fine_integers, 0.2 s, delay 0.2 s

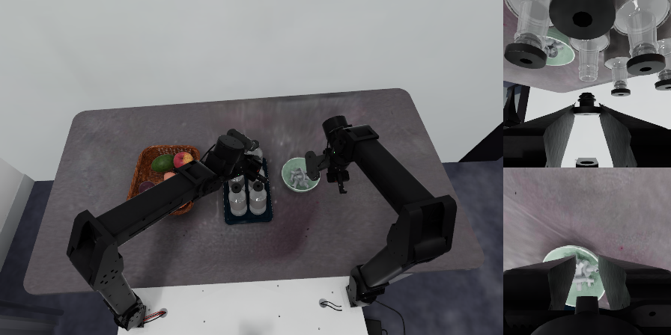R 336 -290 141, 22 -8 -97, -98 1 -22, 24. L 364 -55 197, 55 -56 -62, 70 72 -3, 28. Camera -93 -15 920, 51 -3 -86, -9 -100 -1
33608,-29047,14069,-21170,21607,-3271,2419,36410,-5460,19672,8417,21159,-4483,2790

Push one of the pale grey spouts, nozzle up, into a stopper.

33921,-30214,13852,-22096,21773,-2827,2497,36608,-5641,18632,8765,21067,-4121,0
